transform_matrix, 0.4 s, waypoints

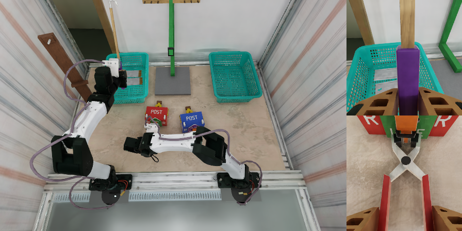R 194 102 47, 57 -4 -82, -3 -100 2, 48. L 463 252 263, 94 -11 -34, -11 -99 2, 16. Camera -172 -3 950, 49 0 -87, -1 -100 -1
right matrix: 0.823 -0.035 0.567 0.194 -0.017 -0.999 -0.037 0.102 0.568 0.020 -0.823 0.047; gripper: 0.048
left matrix: 0.336 -0.108 0.936 0.463 -0.015 -0.994 -0.109 0.252 0.942 0.023 -0.335 0.263; gripper: 0.016

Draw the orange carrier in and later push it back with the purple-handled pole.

right matrix: 0.822 -0.038 0.568 0.195 -0.024 -0.999 -0.032 0.103 0.569 0.013 -0.822 0.047
left matrix: 0.489 -0.185 0.853 0.489 -0.086 -0.983 -0.164 0.198 0.868 0.007 -0.496 0.251; gripper: 0.000
